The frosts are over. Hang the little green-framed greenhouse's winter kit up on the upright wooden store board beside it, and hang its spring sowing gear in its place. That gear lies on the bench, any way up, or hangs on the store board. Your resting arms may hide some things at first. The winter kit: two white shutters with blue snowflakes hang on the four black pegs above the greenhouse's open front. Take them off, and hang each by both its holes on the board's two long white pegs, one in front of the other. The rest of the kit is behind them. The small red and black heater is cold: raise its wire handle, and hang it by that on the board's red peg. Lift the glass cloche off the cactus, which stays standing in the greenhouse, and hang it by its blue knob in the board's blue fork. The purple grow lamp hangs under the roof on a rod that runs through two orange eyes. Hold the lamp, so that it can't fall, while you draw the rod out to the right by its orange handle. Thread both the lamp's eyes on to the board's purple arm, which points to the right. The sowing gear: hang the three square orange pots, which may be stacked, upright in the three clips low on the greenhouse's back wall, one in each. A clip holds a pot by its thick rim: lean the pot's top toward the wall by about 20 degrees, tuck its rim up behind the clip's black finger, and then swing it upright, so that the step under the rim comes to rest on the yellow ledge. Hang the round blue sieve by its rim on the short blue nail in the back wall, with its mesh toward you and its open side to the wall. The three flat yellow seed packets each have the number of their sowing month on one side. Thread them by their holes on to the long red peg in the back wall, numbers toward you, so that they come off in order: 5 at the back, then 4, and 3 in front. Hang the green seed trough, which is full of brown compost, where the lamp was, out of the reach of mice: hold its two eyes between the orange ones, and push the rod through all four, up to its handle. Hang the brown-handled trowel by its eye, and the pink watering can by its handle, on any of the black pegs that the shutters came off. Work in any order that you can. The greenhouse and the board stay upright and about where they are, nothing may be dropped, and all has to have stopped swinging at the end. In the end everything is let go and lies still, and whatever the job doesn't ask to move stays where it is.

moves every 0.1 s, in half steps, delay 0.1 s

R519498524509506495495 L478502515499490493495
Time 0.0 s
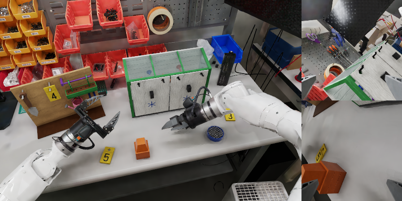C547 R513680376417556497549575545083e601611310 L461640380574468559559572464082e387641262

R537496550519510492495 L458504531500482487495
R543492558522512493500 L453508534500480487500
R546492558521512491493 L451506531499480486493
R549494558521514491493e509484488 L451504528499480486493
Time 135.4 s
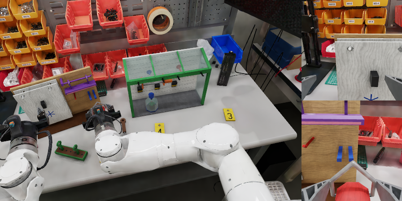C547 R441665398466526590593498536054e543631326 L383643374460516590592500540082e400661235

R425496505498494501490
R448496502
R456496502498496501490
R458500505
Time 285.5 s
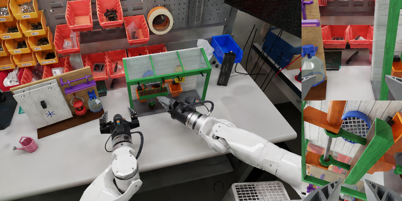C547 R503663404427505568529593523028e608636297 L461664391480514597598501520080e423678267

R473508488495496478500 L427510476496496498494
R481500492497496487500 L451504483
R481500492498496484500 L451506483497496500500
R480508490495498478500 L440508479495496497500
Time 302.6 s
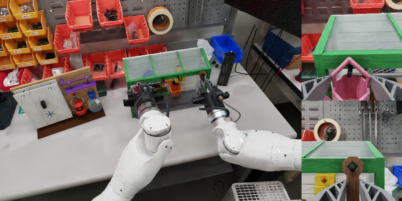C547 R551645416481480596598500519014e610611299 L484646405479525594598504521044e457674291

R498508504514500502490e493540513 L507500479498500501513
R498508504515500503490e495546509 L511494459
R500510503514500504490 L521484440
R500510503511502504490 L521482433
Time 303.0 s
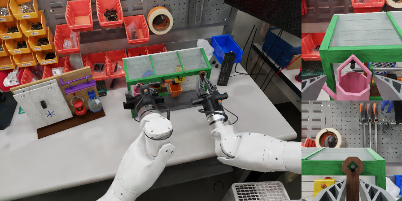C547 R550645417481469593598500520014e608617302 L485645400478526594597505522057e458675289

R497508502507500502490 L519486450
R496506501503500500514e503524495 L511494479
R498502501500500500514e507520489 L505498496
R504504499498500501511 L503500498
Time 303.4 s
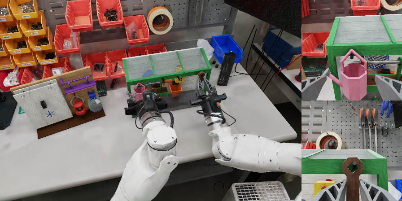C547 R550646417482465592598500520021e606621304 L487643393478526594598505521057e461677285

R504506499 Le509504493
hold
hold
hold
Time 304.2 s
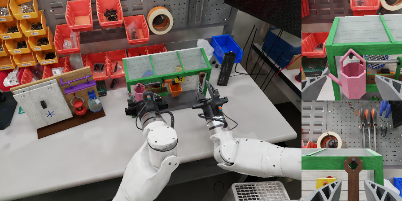C547 R551648413482465592598500520027e608623301 L487643392478526594598505521057e462678285

R505510473e519524472
R510516474
R508514481 Le513504490
R505508483 Le513504490
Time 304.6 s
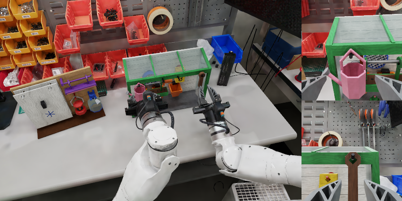C547 R552650409482465592598500520027e611625297 L487643392478526594598505521057e463678284

R503506485
R503508485e511516481
R503508485e510520480
R504510486
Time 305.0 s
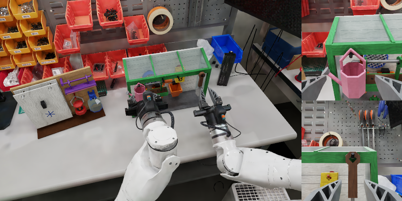C547 R552650406482465592598500519027e612627295 L487643392479526594598504521057e464678283

R504506492
hold
hold
hold
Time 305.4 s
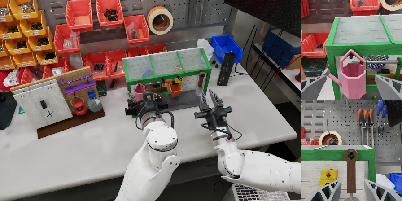C547 R553651405482465592598500519027e613628293 L487643392478526594598505521057e464678283

hold
hold
hold
hold
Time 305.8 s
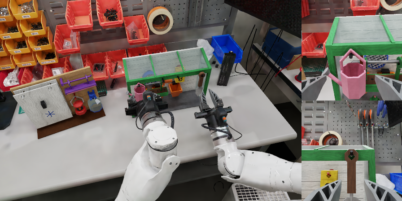C547 R553651405482465592598500519027e613628293 L487643392478526594598505521057e464678283

hold
hold
hold
hold
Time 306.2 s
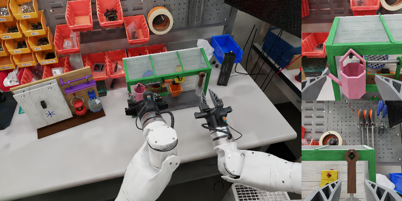C547 R553651405482465592598500519027e613628293 L487643392478526594598505521057e464678283

hold
hold
hold
hold
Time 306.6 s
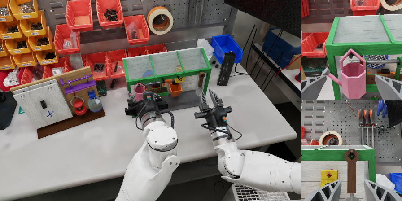C547 R553651405482465592598500519027e613628293 L487643392478526594598505521057e464678283

done
